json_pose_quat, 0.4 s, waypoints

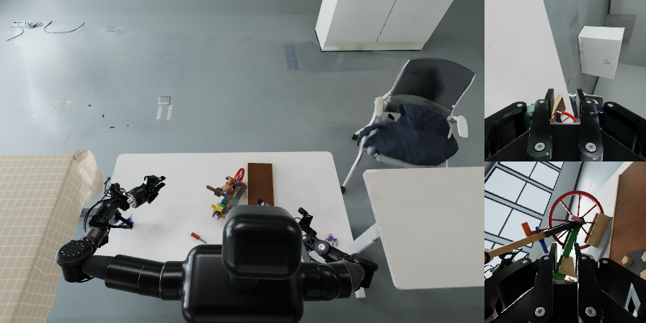R 383 -86 131, 69 72 -9, 25 -34 -91, 24. L 442 355 199, 75 -51 -42, 40 -15 90, 32. Camera -134 13 1267, 54 -1 -84, 1 -100 2
{"right": {"position": [0.383, -0.086, 0.131], "rotation": [0.559, -0.727, 0.122, -0.379], "gripper": 0.024}, "left": {"position": [0.442, 0.355, 0.199], "rotation": [0.489, 0.724, 0.431, 0.226], "gripper": 0.032}}

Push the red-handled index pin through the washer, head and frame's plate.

{"right": {"position": [0.432, -0.179, 0.147], "rotation": [0.458, -0.730, 0.093, -0.498], "gripper": 0.023}, "left": {"position": [0.410, 0.311, 0.153], "rotation": [0.384, 0.868, 0.224, 0.221]}}
